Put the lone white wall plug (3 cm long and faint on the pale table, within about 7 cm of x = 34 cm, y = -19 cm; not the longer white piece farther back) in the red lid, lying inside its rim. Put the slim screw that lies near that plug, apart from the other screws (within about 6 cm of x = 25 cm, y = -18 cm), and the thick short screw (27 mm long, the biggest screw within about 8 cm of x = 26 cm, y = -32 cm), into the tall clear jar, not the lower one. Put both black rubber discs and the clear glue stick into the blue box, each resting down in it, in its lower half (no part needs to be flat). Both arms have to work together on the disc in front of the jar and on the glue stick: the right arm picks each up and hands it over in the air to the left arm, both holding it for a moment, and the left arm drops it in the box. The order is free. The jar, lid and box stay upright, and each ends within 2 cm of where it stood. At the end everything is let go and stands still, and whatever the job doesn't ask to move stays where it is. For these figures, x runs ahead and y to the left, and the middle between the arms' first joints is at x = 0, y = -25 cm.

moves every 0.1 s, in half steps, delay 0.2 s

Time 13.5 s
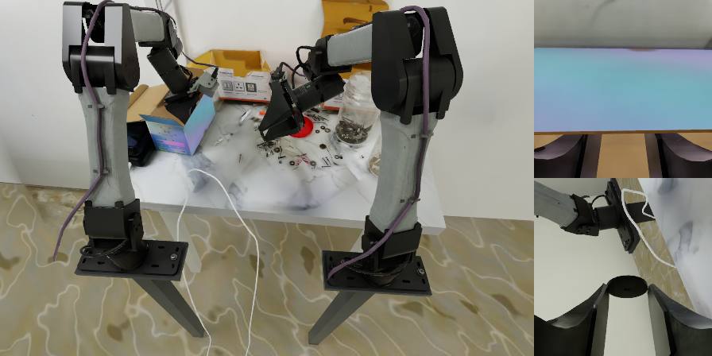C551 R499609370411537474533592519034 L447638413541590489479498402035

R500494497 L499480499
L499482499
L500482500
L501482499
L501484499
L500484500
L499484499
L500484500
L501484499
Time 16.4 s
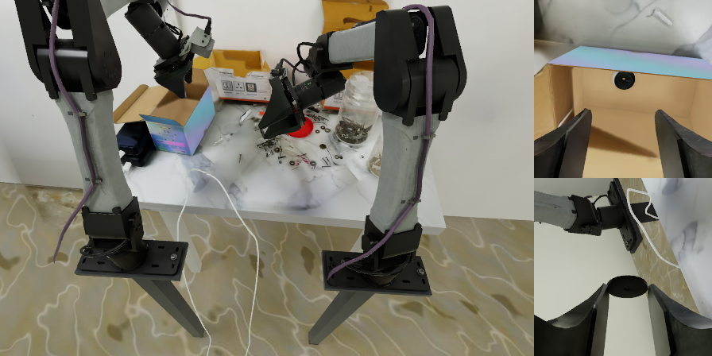C551 R498607370411537474532592520034 L454606402553585501489508401055

L614456427508472437500
L611462441511474437500
L604466456514476443500
L597468463514480445500
L582468474519478452500
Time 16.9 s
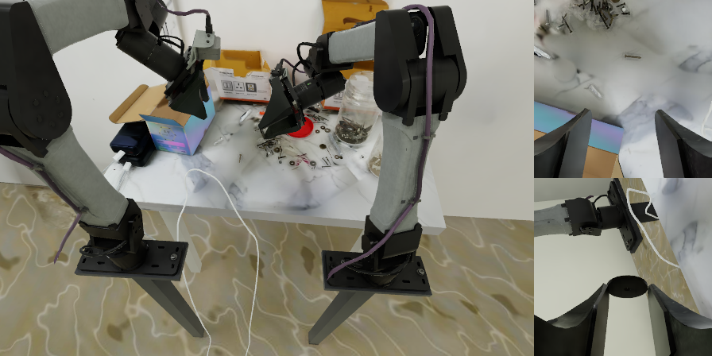C551 R499607370411537474532592520034 L472601377575565510508506401055

L570470482520474456500
L566466484522474458500
L564462488523476459500
L560464502524476465500
L553466515524478468500
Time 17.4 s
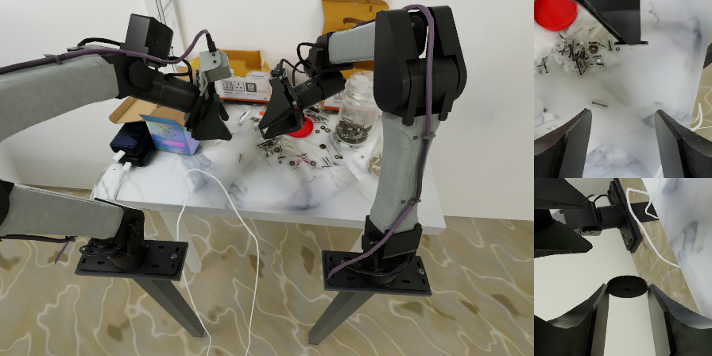C551 R499607370411537474532592520034 L485601363586546522521507403055

L547494534513478479500
L541518544505482488500
L532514548505484491500
L524506543508486494500
L516480533516492491500
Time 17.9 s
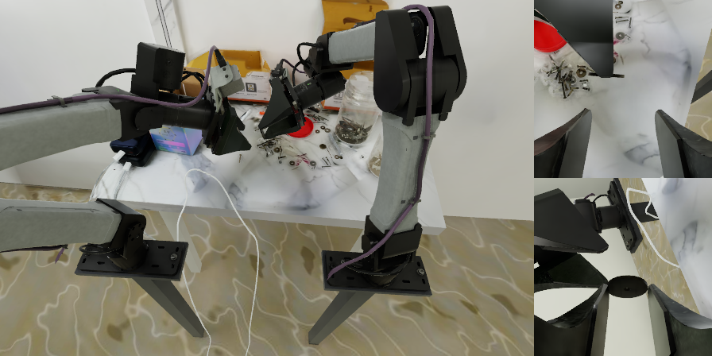C551 R499607370411537474532592520034 L493606362588539527529502404055

L511466526521496489500
L508470524518496492500
L507474522517496493500
L507474522517496493500
L507474522517496493500
